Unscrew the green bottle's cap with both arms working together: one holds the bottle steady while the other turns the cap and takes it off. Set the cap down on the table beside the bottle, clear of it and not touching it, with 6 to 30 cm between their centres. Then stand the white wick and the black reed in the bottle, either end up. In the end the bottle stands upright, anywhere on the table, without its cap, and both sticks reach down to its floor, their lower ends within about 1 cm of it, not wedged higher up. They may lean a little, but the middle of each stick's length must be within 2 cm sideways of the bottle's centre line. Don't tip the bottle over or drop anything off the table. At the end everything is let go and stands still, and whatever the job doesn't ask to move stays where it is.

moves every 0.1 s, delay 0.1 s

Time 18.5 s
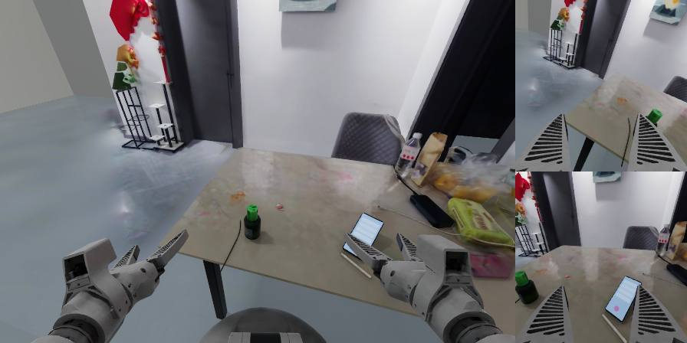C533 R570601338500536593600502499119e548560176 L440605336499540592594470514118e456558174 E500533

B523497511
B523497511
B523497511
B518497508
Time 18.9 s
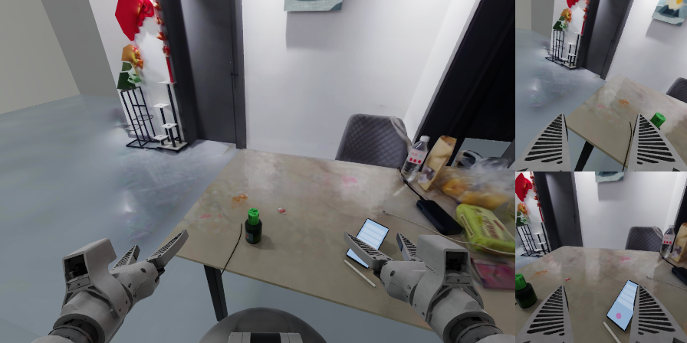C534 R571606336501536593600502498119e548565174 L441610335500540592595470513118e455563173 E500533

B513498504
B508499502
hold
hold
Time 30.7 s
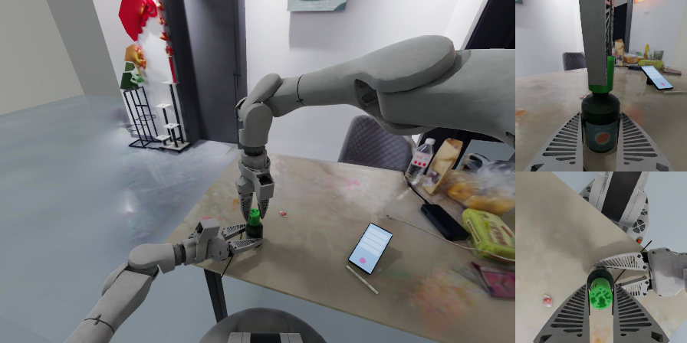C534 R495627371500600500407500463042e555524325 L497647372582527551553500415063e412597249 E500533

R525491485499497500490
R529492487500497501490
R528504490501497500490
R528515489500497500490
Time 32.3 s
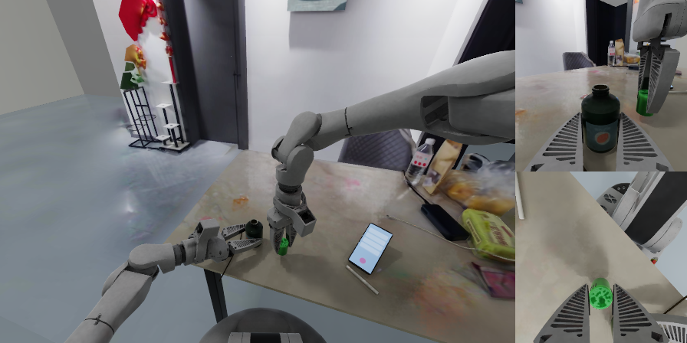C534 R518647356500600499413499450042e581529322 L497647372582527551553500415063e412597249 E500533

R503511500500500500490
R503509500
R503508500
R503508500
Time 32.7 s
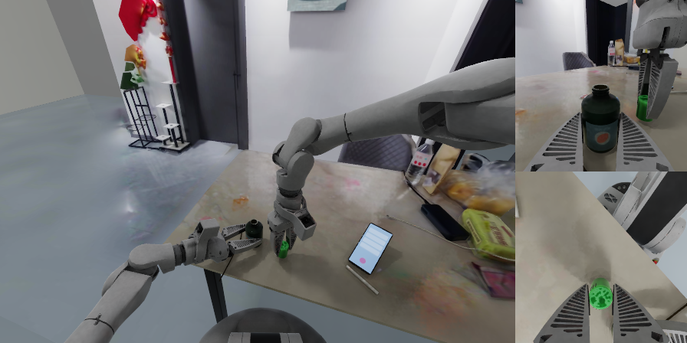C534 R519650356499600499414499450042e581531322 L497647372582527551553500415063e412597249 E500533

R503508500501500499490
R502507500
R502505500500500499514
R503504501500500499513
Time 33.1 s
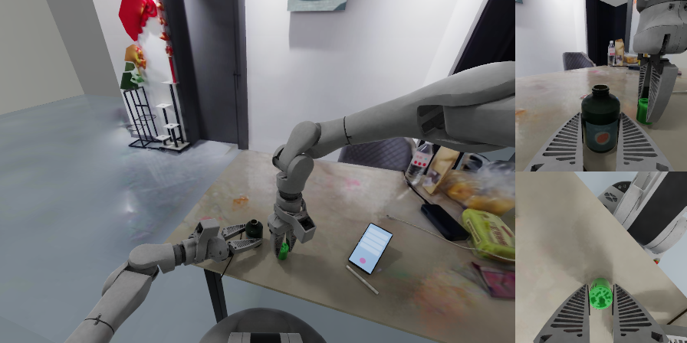C534 R519652356500600500414499450043e581532322 L497647372582527551553500415063e412597249 E500533

R503503501500500500510
R503502500
R503502499
R502502498
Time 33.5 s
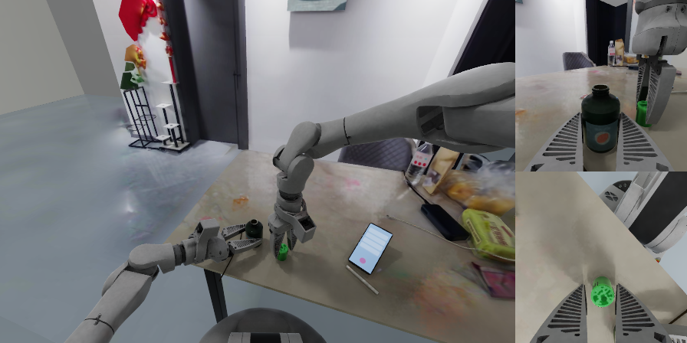C534 R519652357500600500414500450053e581532322 L497647372582527551553500415063e412597249 E500533

R502502499
hold
hold
hold
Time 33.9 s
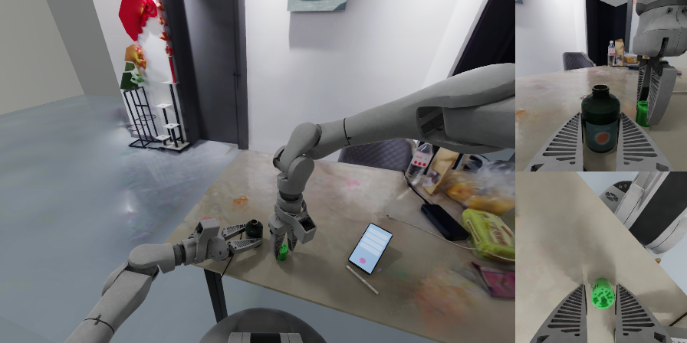C534 R519653356500600500414500450053e582532322 L497647372582527551553500415063e412597249 E500533

hold
R507495488
R514490475
R514488477
R517493480
R523499479500499500500
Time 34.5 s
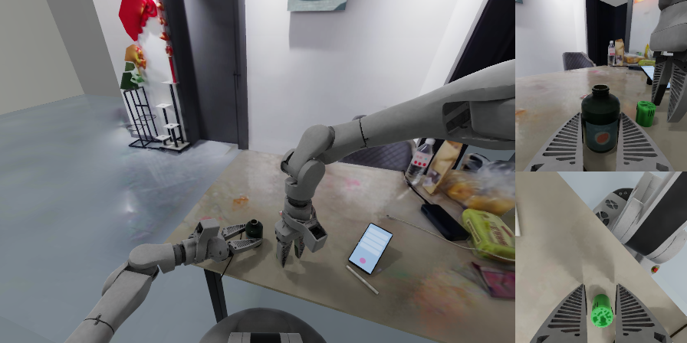C534 R524651347500600499414499449053e589530319 L497647372582527551553500415063e412597249 E500533

R527502478
R528501481499497501496
R530500484499496502500e531505480
R531500483498495502500e530506478
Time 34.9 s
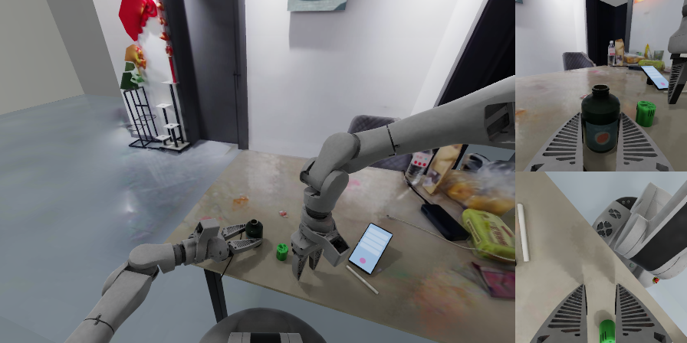C534 R535652338500600498416499445051e600529313 L497647372582527551553500415063e412597249 E500533

R530500482498497502491
R532499485498497502491
R534499487498497501500
R535497490500499500492
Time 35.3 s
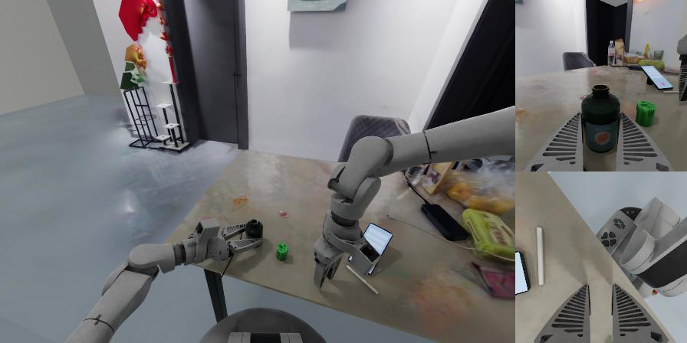C534 R548652332498600495420495441039e611531304 L497647372582527551553500415063e412597249 E500533

R535496491501500500492
R535496492
R536496495501501500493
R535496496502501500492
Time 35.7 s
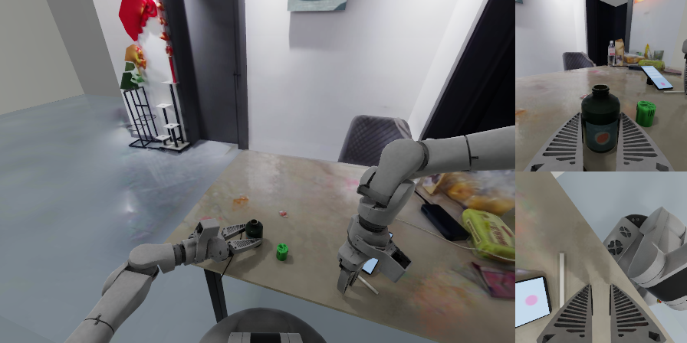C534 R563652328498600495420496440029e620531294 L497647372582527551553500415063e412597249 E500533

R531496497502502499500e516505471
R521496498
R517500502502501500500
R515502501
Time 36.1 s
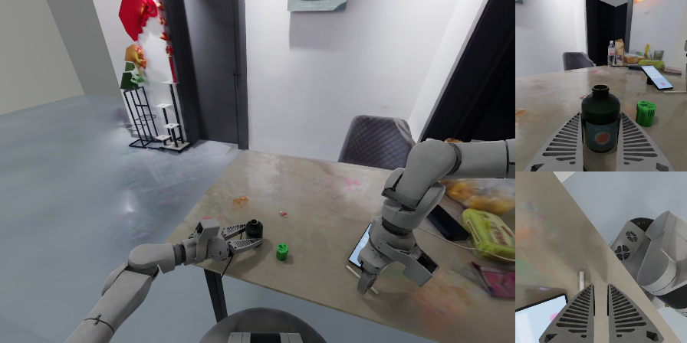C534 R574651326500600497419498441023e625532285 L497647372582527551553500415063e412597249 E500533

R514502501501501500500
R511501502501502500500
R509501502e503493495
R507500502501501500500e502491496
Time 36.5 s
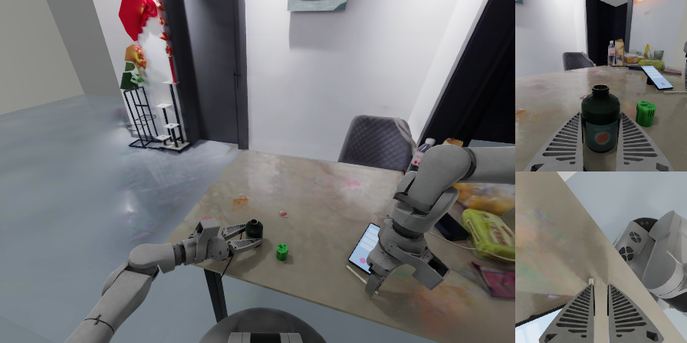C534 R580653325500600497419498442023e627533280 L497647372582527551553500415063e412597249 E500533

R504496511503500500500
R503497509
R504500503502501500500
R504500502
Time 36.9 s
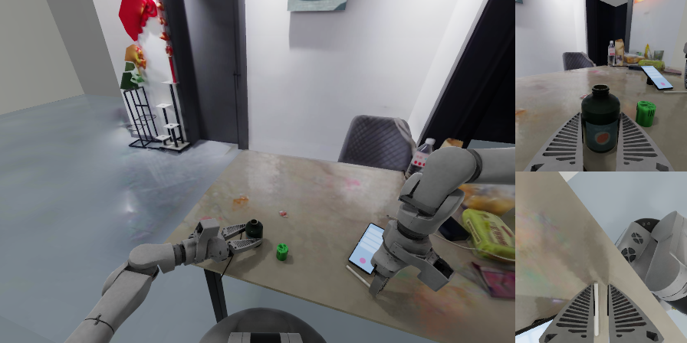C534 R582653326500600499418499442023e627531279 L497647372582527551553500415063e412597249 E500533

R505500503e501492499
R502499504e500491502
R498494512
R498496509
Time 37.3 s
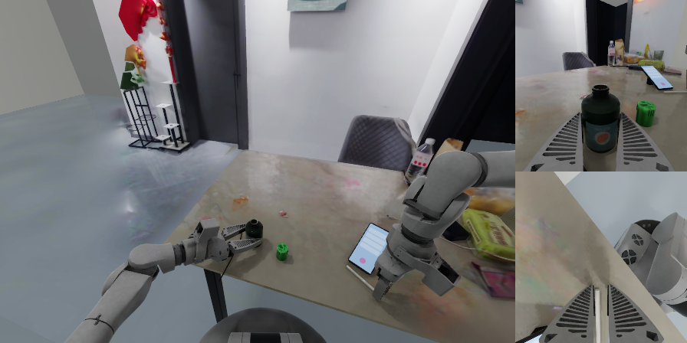C534 R584654325500600499418499443023e628530278 L497647372582527551553500415063e412597249 E500533

R498498506
R498498505
R498498505
R499498504
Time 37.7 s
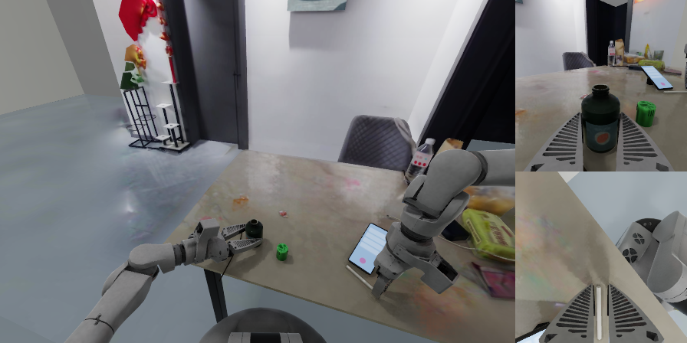C534 R584654326500600499418500443023e628530278 L497647372582527551553500415063e412597249 E500533

R499499503
R499499502
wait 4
R501502501
R501504501
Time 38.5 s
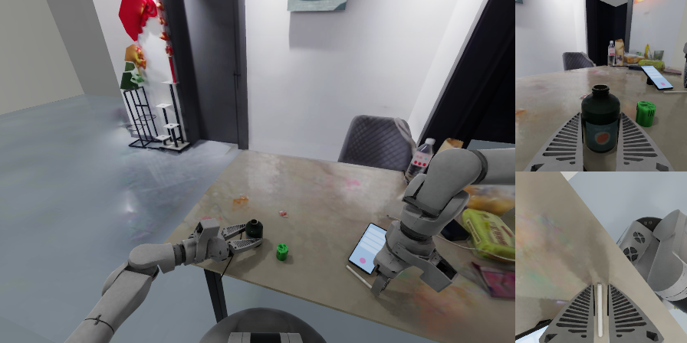C534 R584653327500600500418500443023e628530278 L497647372582527551553500415063e412597249 E500533

R502505502500499500500
R502506500500499500492
R501507499500499499492e498494505
R501506498500500499495e498492506
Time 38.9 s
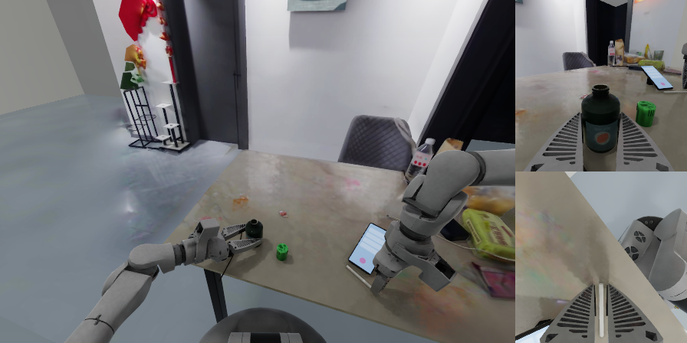C534 R584655327500600500418500442017e628530279 L497647372582527551553500415063e412597249 E500533

R501502501
hold
R501502498
R501503497
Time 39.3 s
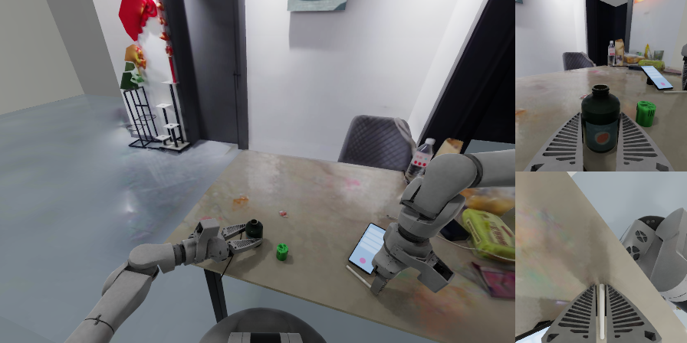C534 R584656328501600501418501442015e627528280 L497647372582527551553500415063e412597249 E500533

R500503497
R500503497e499494503
R500503497e499494503
R500500500
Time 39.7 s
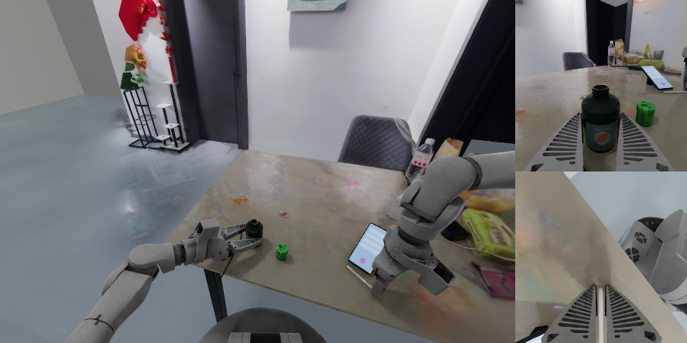C534 R584657327501600500418501442014e627527280 L497647372582527551553500415063e412597249 E500533

R500500500
R500499502
R501499502
R501501500500500500485
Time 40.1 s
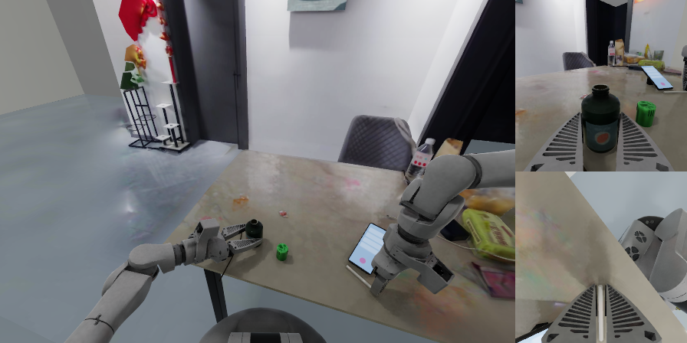C534 R584656327500600500418500442014e627527280 L497647372582527551553500415063e412597249 E500533

R501502500500500500485
R501501501500500500495
R501501501500500500495
R501501501500500499495
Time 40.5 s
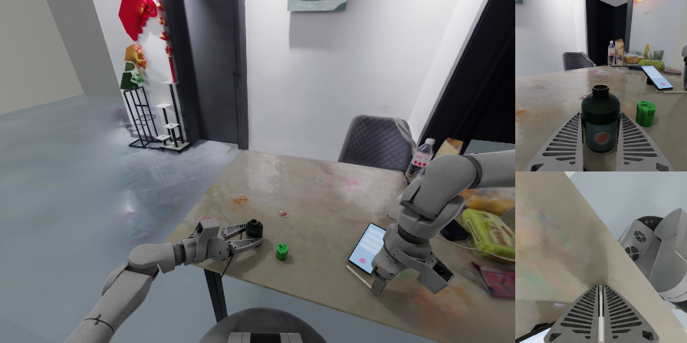C534 R584656327500600500418500443005e627527280 L497647372582527551553500415063e412597249 E500533

hold
hold
hold
hold
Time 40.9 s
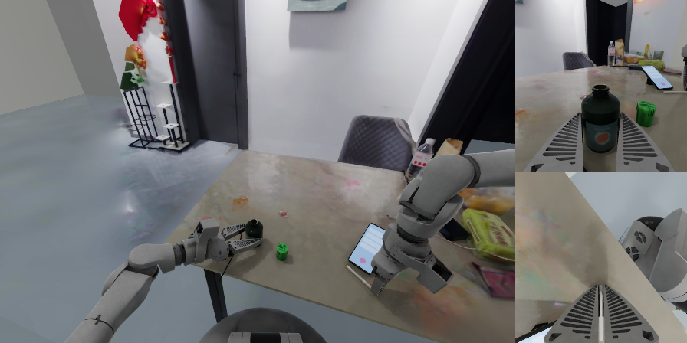C534 R584656327500600500418500442005e627527281 L497647372582527551553500415063e412597249 E500533

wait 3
R494483501499502502495
R486464502498504503495
R484464506496508505495
R485475507494511507495
R485482506493513509495
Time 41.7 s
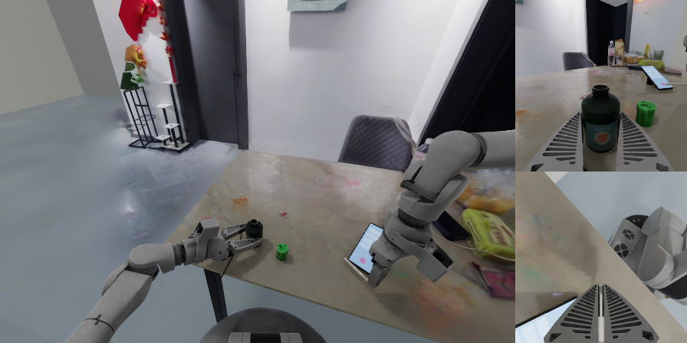C534 R578646328494600495414492450005e627524282 L497647372582527551553500415063e412597249 E500533

R484483505492513509495
R484484505492513509495e494489512
R483485505492513509495e494490512
R483485508493513508495
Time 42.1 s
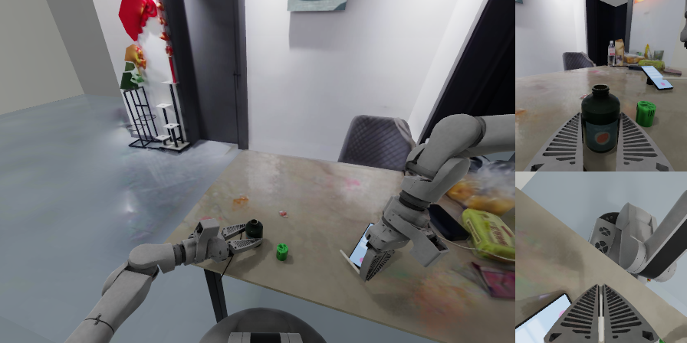C534 R570640329478597486408475469005e625521285 L497647372582527551553500415063e412597249 E500533

R482486507492513509495
R482488504491512509495
R482489504491512509495
R481489504492513509495
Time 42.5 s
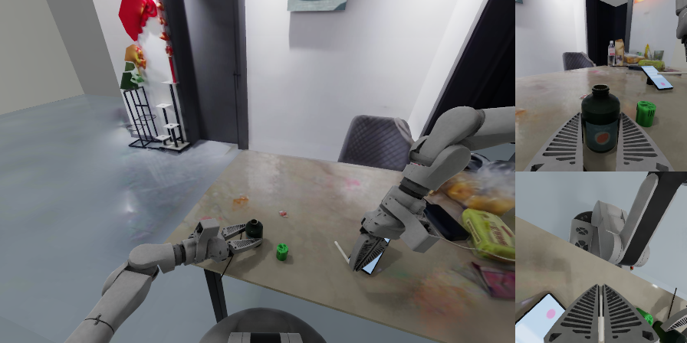C534 R563634332462591482409460490005e623520288 L497647372582527551553500415063e412597249 E500533

R481489503492513509495
R482491502491513510495
R482491502491512510495
R482492502490512509495e496501507
